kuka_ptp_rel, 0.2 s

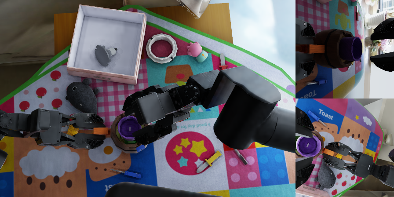R joints -40 -41 61 -128 -4 48 57, 309 38 176, -10 61 -78, 95 28 10, 40. L joints -10 48 -37 -84 18 -15 -64, 314 125 67, -8 -88 -47, -100 8 1, 16. Camera 144 16 1115, 23 -2 -97, -9 -100 0

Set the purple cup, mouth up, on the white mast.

R: PTP_REL {A1 -8.24, A2 4.37, A3 7.79, A4 -0.16, A5 4.92, A6 8.43, A7 4.92}
R: GRIP(30.9)
L: GRIP(0.0)
